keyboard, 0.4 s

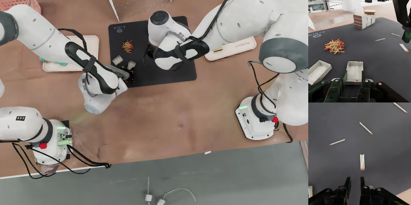R 12 979 476, 0 100 0, 94 0 -35, 24. L -147 1022 456, 38 50 78, 90 0 -44, 32. Camera 1040, -1 97 25, 100 1 0

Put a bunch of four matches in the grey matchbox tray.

R> d9 f8 x1 L> x1
